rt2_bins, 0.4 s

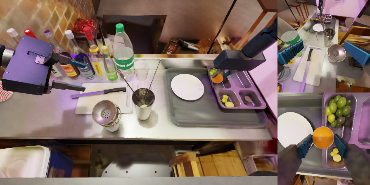R 576 -394 103, 17 8 -98, -1 -100 -9, 48. L 423 188 297, 14 -80 -59, -98 -19 2, 92. Base. Head 0 57. Camera 153 3 618, 54 1 -84, -1 -100 -1

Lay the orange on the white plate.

0 126 211 116 114 128 128 138 128 128 128 128 128 128 1 128 128 128 128 128
